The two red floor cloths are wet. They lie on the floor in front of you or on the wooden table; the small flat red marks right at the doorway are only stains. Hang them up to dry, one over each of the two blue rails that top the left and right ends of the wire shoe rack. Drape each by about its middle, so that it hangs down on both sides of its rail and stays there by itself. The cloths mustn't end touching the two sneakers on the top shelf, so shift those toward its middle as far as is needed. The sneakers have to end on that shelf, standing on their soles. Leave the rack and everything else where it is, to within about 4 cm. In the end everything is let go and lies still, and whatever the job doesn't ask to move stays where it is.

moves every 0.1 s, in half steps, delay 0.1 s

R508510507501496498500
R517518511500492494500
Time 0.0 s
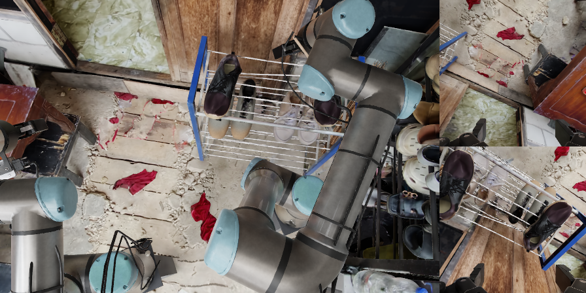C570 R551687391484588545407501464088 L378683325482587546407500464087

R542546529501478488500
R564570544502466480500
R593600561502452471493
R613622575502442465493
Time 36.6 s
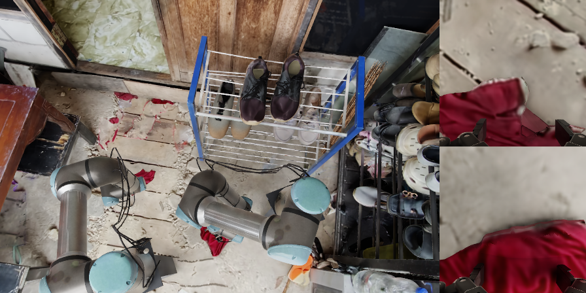C570 R493964292500600500541500409088 L361957354509600504411510456087

L499508496
L501504498
hold
hold
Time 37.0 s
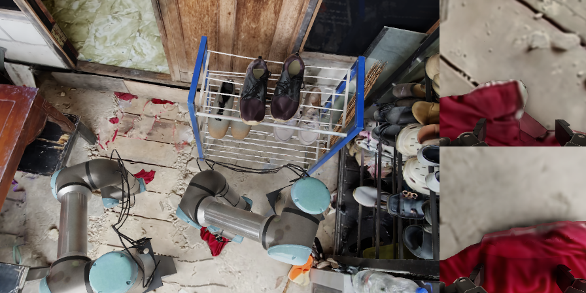C570 R493964292500600500541500409088 L361958353509599504411510456087

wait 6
R502500499
R502496499
R502494499500500500492
R502492499500500500492
R501490498500500500484
R498488499500500500485
R498488501502500501483 L501510496
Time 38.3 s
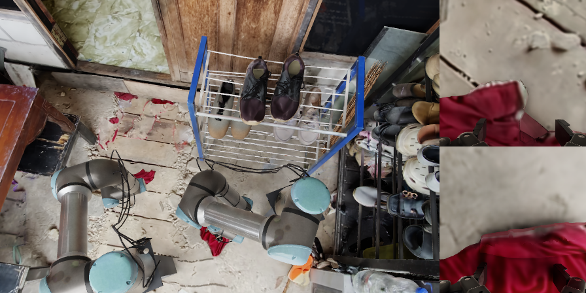C570 R494964292500600499541500409081 L361958353509599504411510456087

R498482499500500500484 L502520492500498500500
R496484501500500500476 L504536487
R496486501500500500476 L508548481500496500500
R496490501500500500469 L507546483
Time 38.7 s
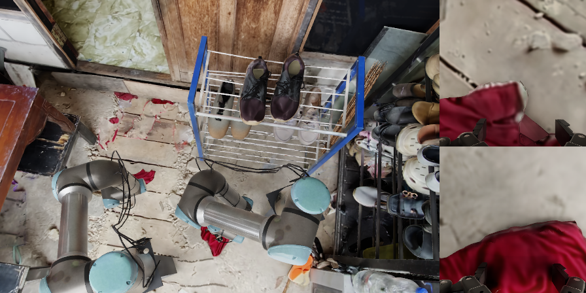C570 R494962292500600500541500409080 L361960352509599505411510456087

R498494501500500500469 L506542485
R498486499500500500460 L503534490
R498480499500500500460 L502530494
R498458499500500500460 L501524496
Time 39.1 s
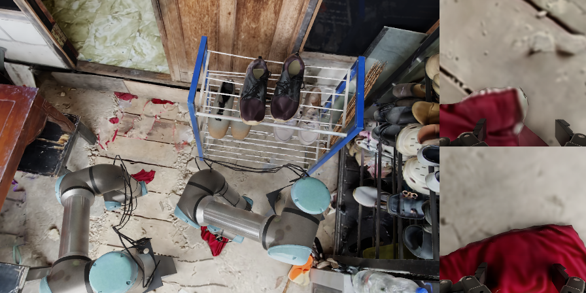C570 R494961292500600500541500409080 L362965351509599505411510455087

R498440499 L501522496
R498438499 L501518496
R498442499 L501516496
R498460499 L501512498
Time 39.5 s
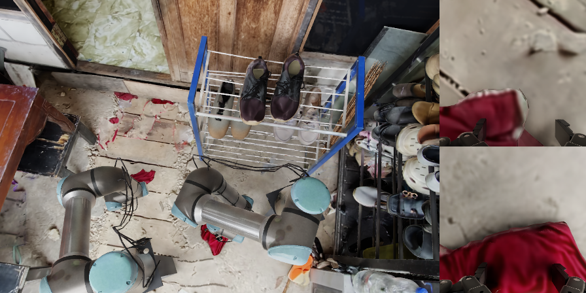C570 R494955292500600500541500409080 L362968351509599505411510455087

R498474499 L501508498
R500486500 L501506498
R499492502 L501504498
R499496502
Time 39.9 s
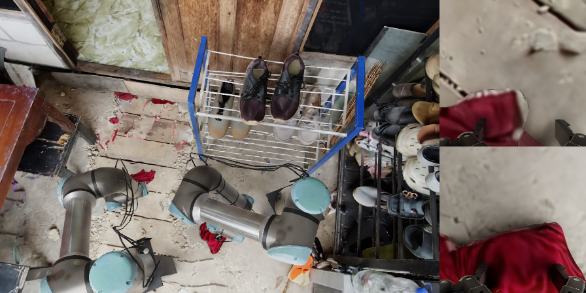C570 R494951292500600500541500409080 L362968351509599505411510455087

hold
hold
hold
hold
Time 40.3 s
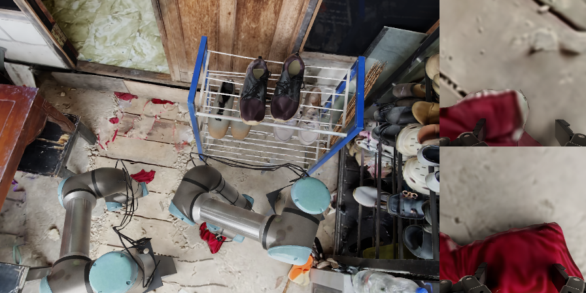C570 R494951292500600500541500409080 L362969351509599505412510455087

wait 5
R495490503500502500490
R492478506500504500490
R478442519500510500490
R468410530500514500490
R449360547500522500490
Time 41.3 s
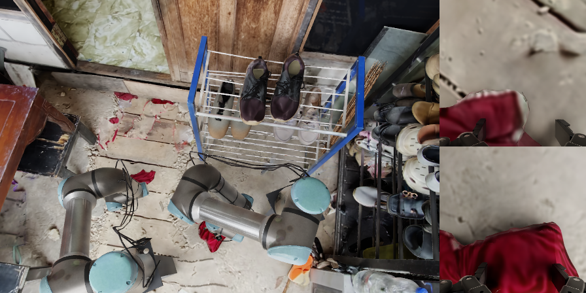C570 R492948293500600500539500408080 L362969350509599505412510455087

R436320560500526500490
R425280572500532500490
R418252580500536500490
R422230581500538500490
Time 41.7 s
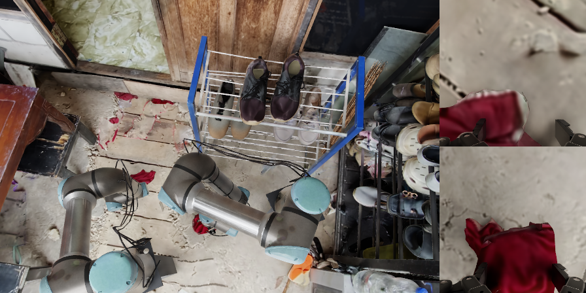C570 R485929300500600500530500405080 L362969350509599505412510455087

R428218581500540500490
R442208577500540500490
R453204574501540498490
R468200566501538498490
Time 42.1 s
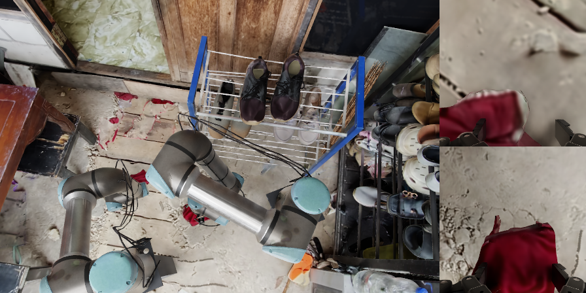C570 R475895310500600500514500401080 L362969350509599505412510455087

R482198561501538498490
R494196557500536500490
R504194551500536500490
R511194549500536500490
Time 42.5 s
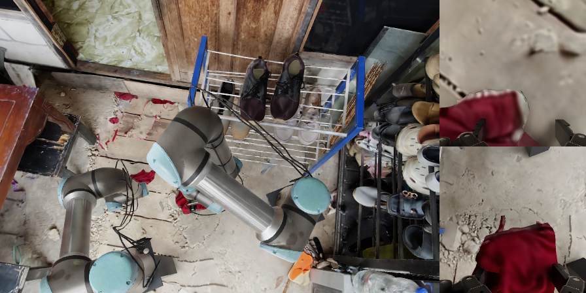C570 R471864317500600500500500400080 L362969350509599505412510455087

R516194546500536500490
R522194544500536500490
R527196541501536498490
R534196539502536499490
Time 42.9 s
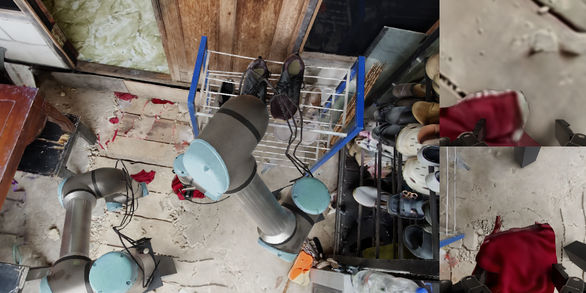C570 R471826324500600500485500401080 L362969350509599505412510455087

R541196537502536499490
R548194535504536499490
R552194534504536499490
R562194531505538497490
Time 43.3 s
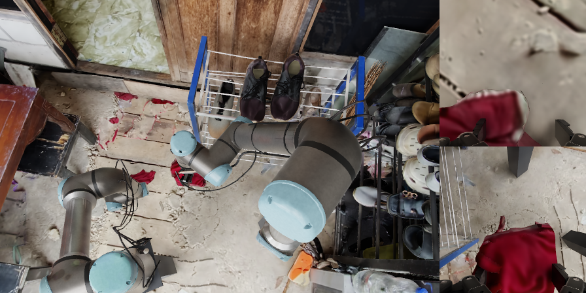C570 R475785330501600501469501405080 L362969350509599505412510455087

R566194530505538497490
R573194528505538497490
R576196526505538497490
R596204535506542495490
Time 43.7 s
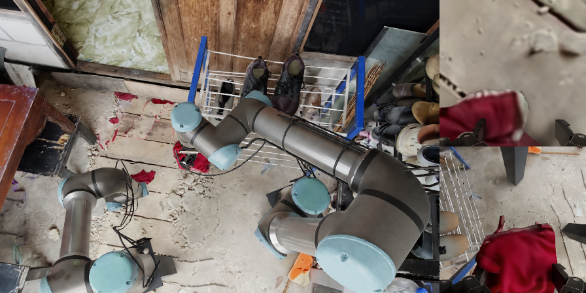C570 R482749334502600503455503411080 L362969350509599505412510455087

R615214542506546495490
R655254562506554493490
R691290579507560492490
R728350598507564490490
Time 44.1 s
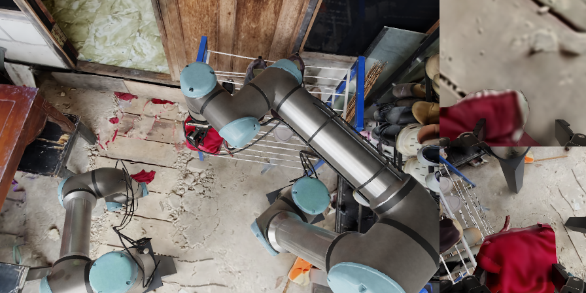C570 R495715340504600505439506421080 L362969350509599505412510455087

R751400609507566490490
R767442618508566488490
R777468621508566488490
R781484622506566487490
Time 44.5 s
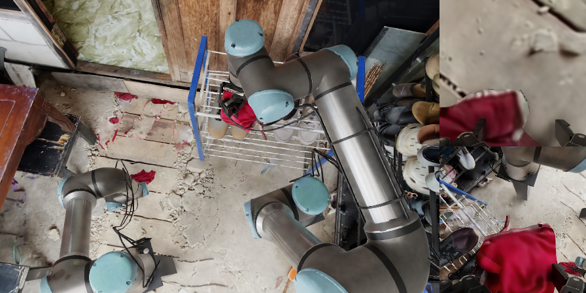C570 R524700354510599506420512441080 L362969350509599505412510455087

R785494623506568487490
R785496623505568489490
R787498622505566489490
R791502615503564488490
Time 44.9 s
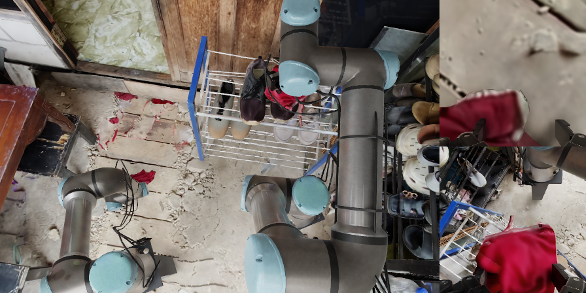C570 R557699370517598505408517466080 L362969350509599505412510455087

R796502606503562488490
R801508589503558490490
R805512575503554490490
R800518559502548492490
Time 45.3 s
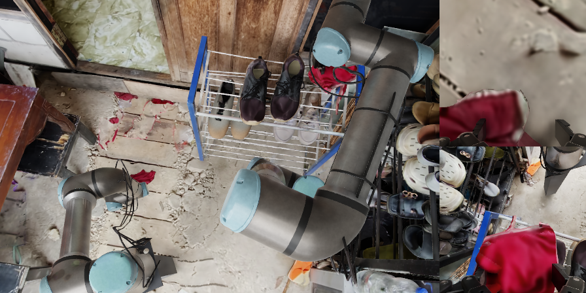C570 R592699383522598501403522491080 L362969350509599505412510455087

R791524546500542492490
R735562531500532494490
R681598522499524496490
R615638513499516498490
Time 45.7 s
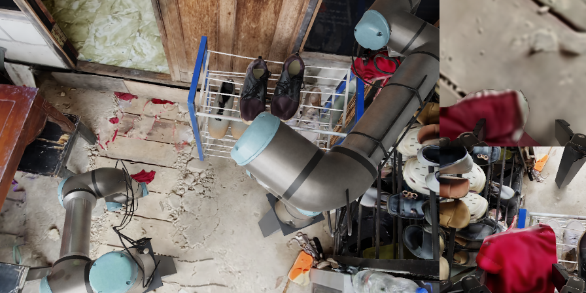C570 R625703390525597498404525509080 L362969350509599505412510455087

R565666507501510498490
R530682503
R510690501
R498688499
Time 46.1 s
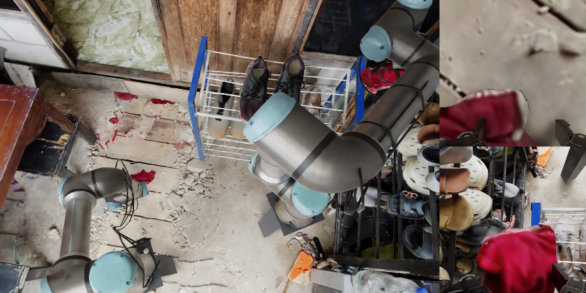C570 R636721391526597497404526514080 L362969350509599505412510455087

R490686499
R482664499
R475644501
R468626501
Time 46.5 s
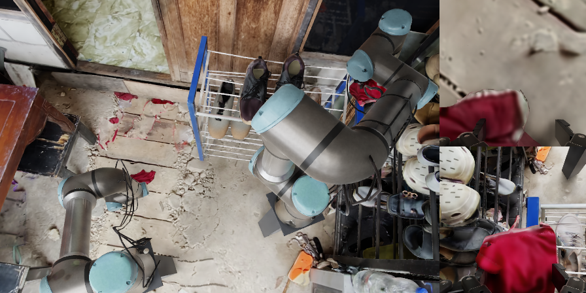C570 R635742391526597497404526514080 L362969350509599505412510455087

R463612504
R465594504
R468578503
R477554501
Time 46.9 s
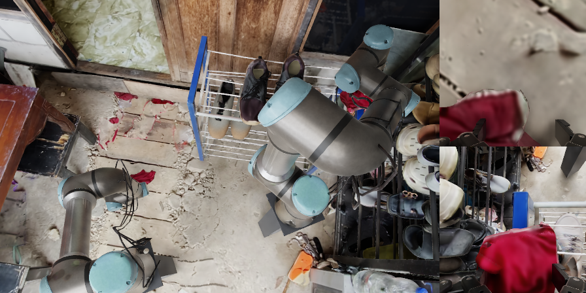C570 R632756392526597497405526514080 L362969350509599505412510455087

R483536501
R490520499
R494512500
R498506499
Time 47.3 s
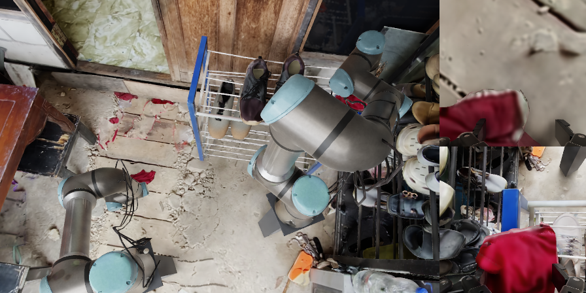C570 R629761392526597497405526514080 L362969350509599505412510455087

R498504499
hold
hold
hold
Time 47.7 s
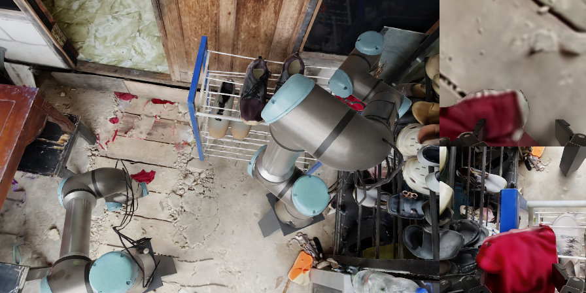C570 R629761392526597497404526514080 L362969350509599505412510455087

hold
hold
hold
hold
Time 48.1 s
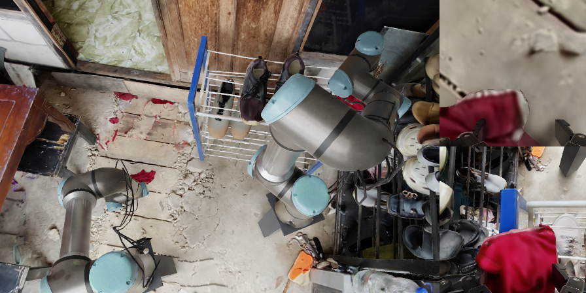C570 R629762392526597497404526514080 L362969350509599505412510455087

hold
hold
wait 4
R495504503 L500496500500500500491
R489508503 L498492499500500500491
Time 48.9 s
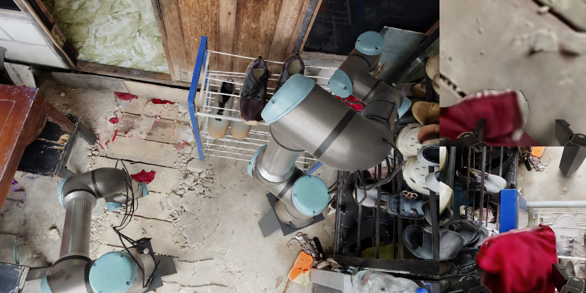C570 R629762392526597497404526514080 L362969350509599505412510455087

R489508503 L498488499500500500481
R491508502 L498486499500500500481
R494506500499500502514 L499488498500500500477
R496504499499500502508 L499488498500500500480
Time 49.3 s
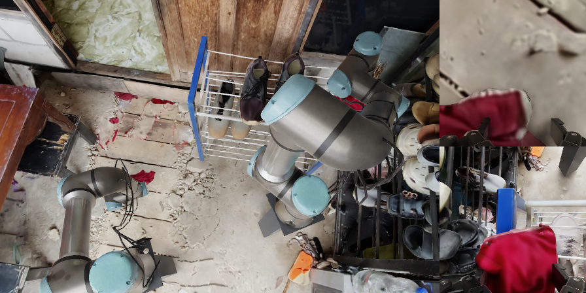C570 R628762392526597497404526514080 L362968351509599505412510455075

R496492501499500502508 L499492498500500500476
R492482500500500500508 L499494498500500500480
R487452502500500500506 L498496499500500500479
R480426505 L499498498500498500482
